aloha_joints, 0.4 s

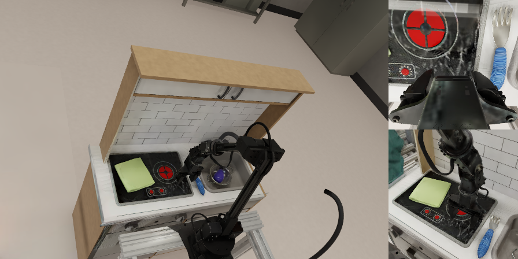R joints -7 15 42 -1 36 -10, 236 -25 99, -6 0 -100, 5 -100 -1, 49. Camera -204 498 916, 53 -52 -67, -32 -85 41
[-0.123, 0.260, 0.732, -0.010, 0.635, -0.167, 0.88]

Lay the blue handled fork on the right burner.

[-0.311, 0.234, 0.742, -0.015, 0.611, -0.392, 0.88]
